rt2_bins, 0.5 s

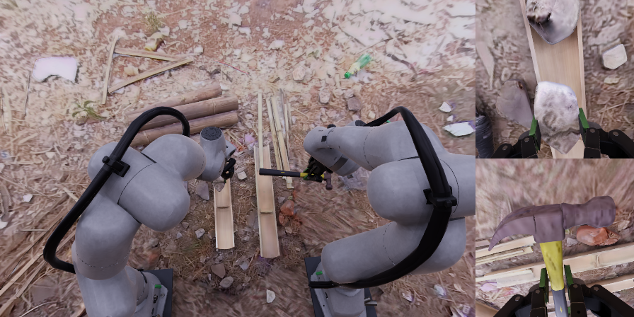R 378 -303 157, 6 33 -94, -98 18 0, 25. L 420 57 83, 0 0 -100, -1 -100 0, 50. Camera -157 2 1194, 52 -3 -85, -7 -100 -1

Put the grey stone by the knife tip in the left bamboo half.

0 128 131 128 128 128 117 255 125 121 127 128 128 131 226
